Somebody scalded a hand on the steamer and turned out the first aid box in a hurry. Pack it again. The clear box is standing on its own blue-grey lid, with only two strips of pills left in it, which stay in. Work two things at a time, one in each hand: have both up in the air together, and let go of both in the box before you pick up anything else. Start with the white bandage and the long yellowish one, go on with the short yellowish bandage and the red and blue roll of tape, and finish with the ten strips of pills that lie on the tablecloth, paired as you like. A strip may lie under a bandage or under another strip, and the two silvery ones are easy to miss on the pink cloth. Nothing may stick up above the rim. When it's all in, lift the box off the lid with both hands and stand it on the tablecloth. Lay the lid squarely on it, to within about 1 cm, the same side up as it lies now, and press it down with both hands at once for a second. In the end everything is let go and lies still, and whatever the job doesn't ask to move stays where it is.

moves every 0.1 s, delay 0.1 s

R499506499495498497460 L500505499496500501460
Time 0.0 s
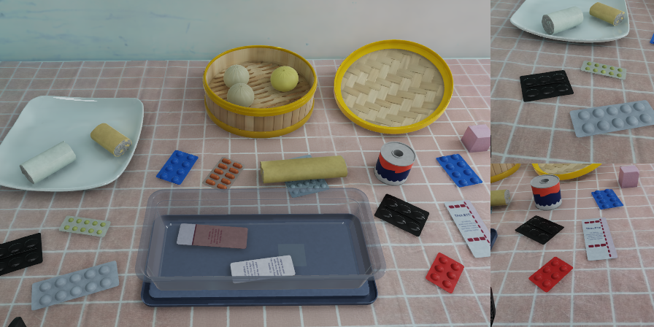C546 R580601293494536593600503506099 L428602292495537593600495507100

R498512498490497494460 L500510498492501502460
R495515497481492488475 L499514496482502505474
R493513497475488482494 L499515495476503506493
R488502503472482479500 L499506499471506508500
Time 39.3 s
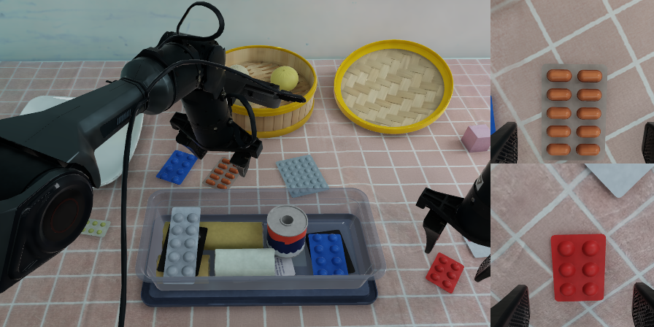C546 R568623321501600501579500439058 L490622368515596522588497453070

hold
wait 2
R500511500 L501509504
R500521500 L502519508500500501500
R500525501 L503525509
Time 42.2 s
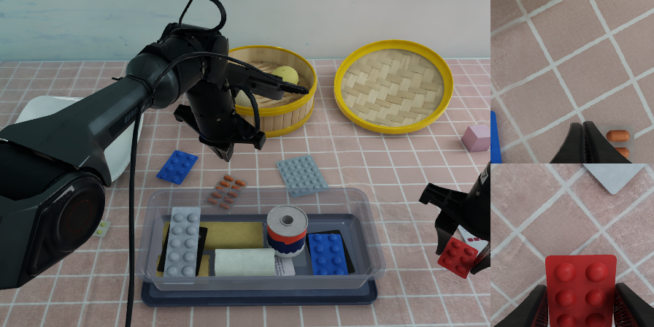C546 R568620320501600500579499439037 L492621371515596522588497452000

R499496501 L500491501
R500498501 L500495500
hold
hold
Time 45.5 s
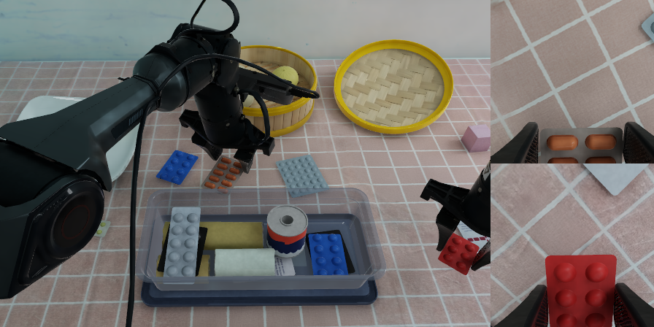C546 R568619321501600501579500439036 L494620366514597521589497454047

L501496500
L501496501
L501496501
L501496501
L500497501
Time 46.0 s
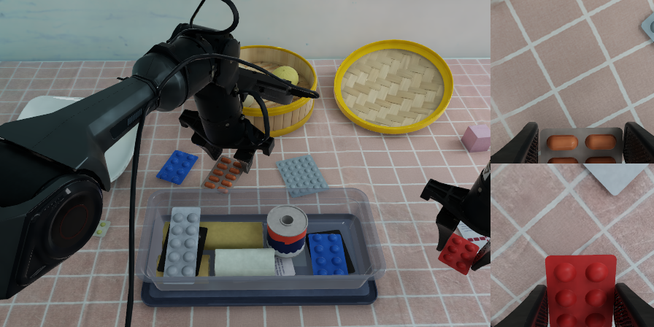C546 R568619321501600501579500439037 L494620366514597521589497454047

hold
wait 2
R483490502501495500490 L500483500505498498490
R466479505502490500490 L500465500509496495490
R443470508504477501490 L496455493507492496490
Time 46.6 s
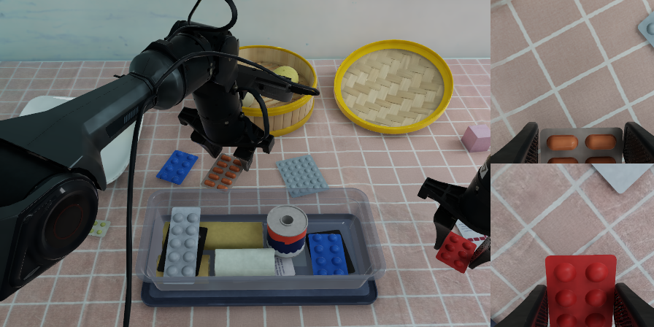C546 R565617322500600501581501441037 L494617365515596523589497454047

R430466509506468501490 L492452486503489497490
R425478508504465501490 L481471466497485499490
R426491508502467500490 L472491449493482501490
R443516505499477498490 L466504438489481503490
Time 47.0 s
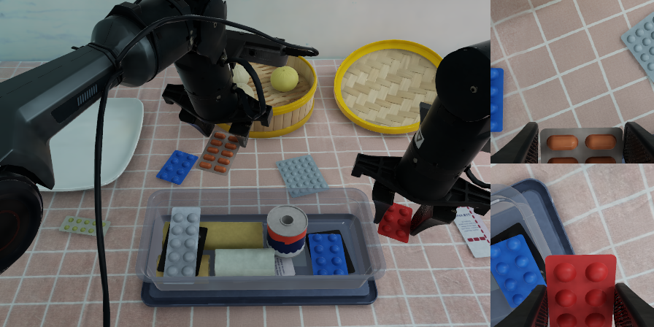C546 R541607326496600509596506471036 L491602359516594530593495465047

R458532503498486498490 L466507437489482503490
R478546502495493497490 L472515450492486503490
R491551503495497496490 L479523462494489502490
R497542503496499497490 L488535479496494502490
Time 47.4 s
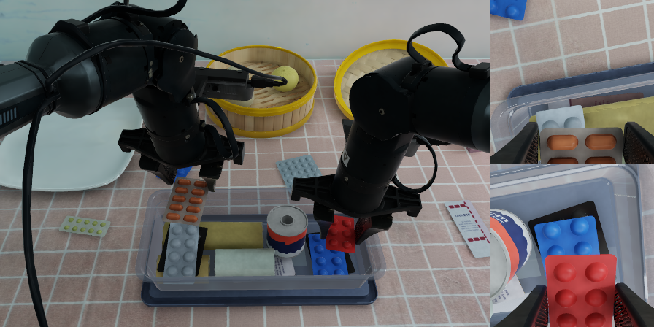C546 R528616325498600504599503487036 L480604339508597521598496482047

R499532502497499497490 L494541491497497502490
R501520500498499498514 L498534498
R502513499498499499506 L499527500
R502498499501500500500 L499518500498499501514
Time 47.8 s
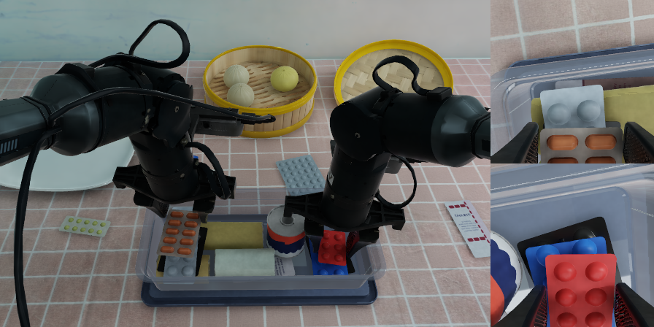C546 R528624326500600501599500488041 L478614335506598519599497486047

R501487499503499502500 L499511500498499501506
R503465499505499503500 L499498500
R506446500508500505500 L498487501
R523453503507498502524 L494479517499501501500
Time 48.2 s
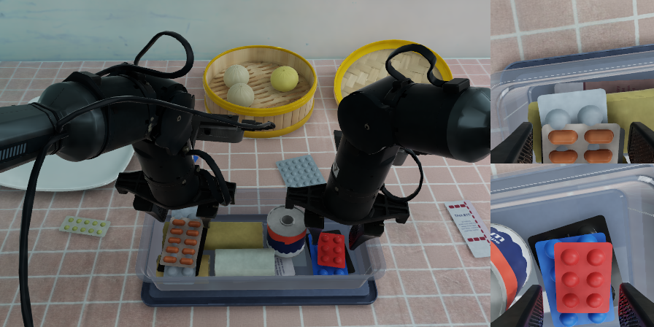C546 R528618327497600506599504488042 L478616335506598519599497486053

R539467507505497499524 L491474532500503501500
R563488514504494495512 L486485548502507500517
R579501516504491493500 L483501556502510500517
R587515517505488493500 L484518556502513500509
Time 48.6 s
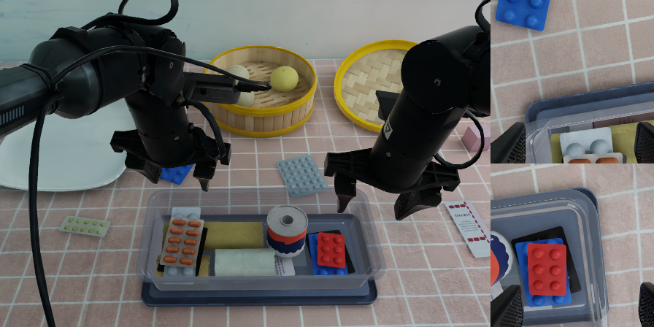C546 R541606330496599512600505492066 L476608347507597522598498481065

R587523519508486495500 L485527553502514500500
R582532520510486497500 L488531548502513500500
R578538520511487498500 L491530545502511499500
R560533516509490500500 L493524535502507499500
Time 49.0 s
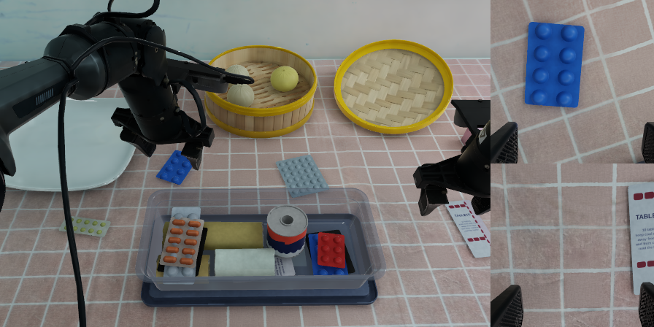C546 R571614335500598519600499505066 L471616364510597523594498466070

R545529512506493501500 L495519526501504499500
R524520507503496501500 L497512515
R510513503 L499507508
R502508500 L500504503
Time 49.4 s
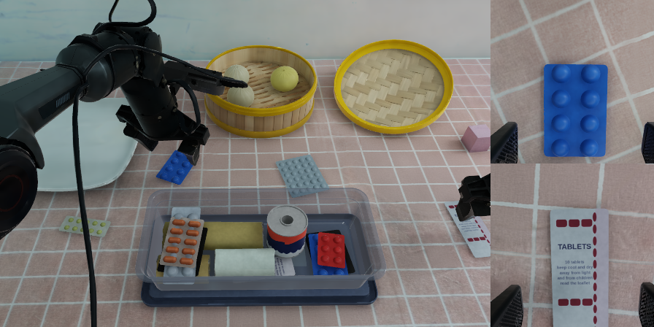C546 R585621339498596526599499513066 L470621372512596524592498461070

R501507499 L500503503
R501507498 L500503503
R500506499 L499503502
R500504499 L499502500
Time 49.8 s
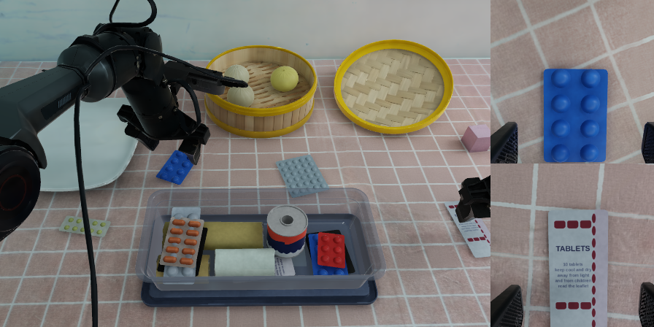C546 R585622339497596526599499514066 L470622373512596524592498461070

hold
hold
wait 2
R500509502 L501511503
R499519504 L502521506
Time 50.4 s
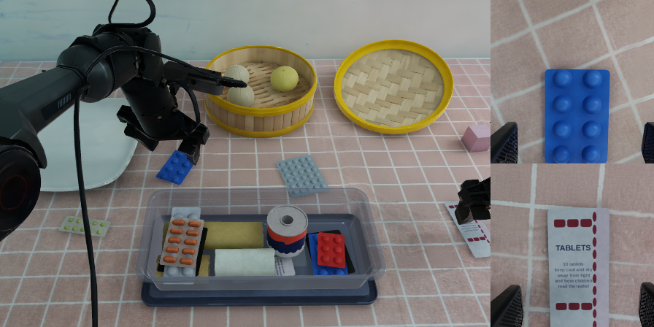C546 R585623339497596526599499513066 L470622373512596524592498462070

R499524505 L502526507
R499524505 L502526507
R499518505 L502519506
R498513504 L501514504
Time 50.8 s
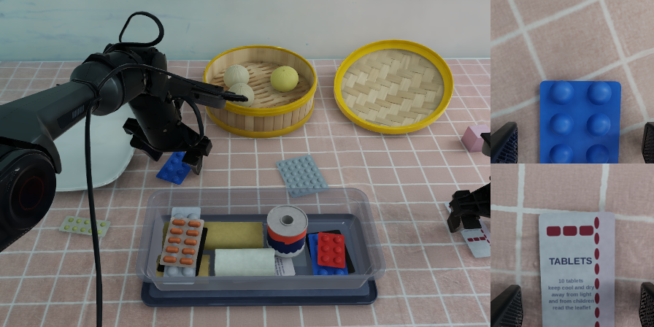C546 R585631340497597526599499513066 L470630374512597523592497462070

R498507502501500500460 L501508502501500500460
R498507500500500500460 L500507500500500500460
R497507497498500500460 L500507498499500501460
R497507495497500500460 L499507497498500501460
